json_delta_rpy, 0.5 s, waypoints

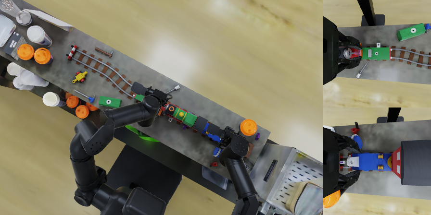R 513 -214 38, 0 0 -100, 100 7 0, 64. L 485 185 109, -1 -1 -100, 100 7 -1, 27. Camera 389 102 1438, 6 4 -100, 52 -85 0

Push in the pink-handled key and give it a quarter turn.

{"right": {"rotation": {"roll": 0.0, "pitch": -0.1, "yaw": -0.1}, "grip": 0.25}, "left": {"position": {"x": 1.5, "y": -4.0, "z": 3.6}, "rotation": {"roll": 0.2, "pitch": -0.3, "yaw": 0.0}, "grip": 0.00}}
